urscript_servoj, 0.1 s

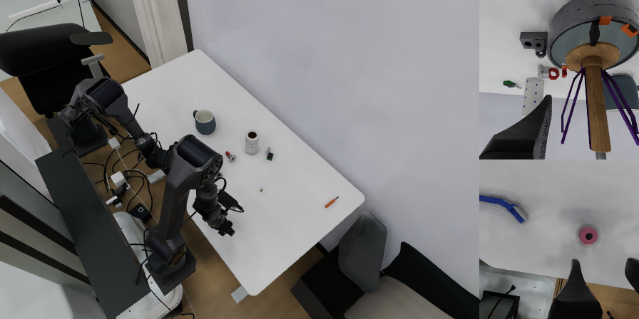R joints 10 116 -15 1 -17 0, 192 -265 73, 17 3 -98, 19 -98 0, 50. L joints -67 133 -64 73 48 34, 278 13 109, 68 17 -71, -26 97 -1, 97. Camera -2 -611 1095, 34 43 -84, 78 -62 0
servoj([0.1753, 2.0214, -0.2678, 0.0097, -0.2976, 0.0073]) # right
rq_move(128) # right
servoj([-1.1685, 2.3278, -1.1205, 1.2803, 0.8436, 0.5943]) # left
rq_move(6) # left

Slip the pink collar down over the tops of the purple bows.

rq_move(124) # right
servoj([-1.1708, 2.3320, -1.1175, 1.2839, 0.8391, 0.5932]) # left
rq_move(3) # left
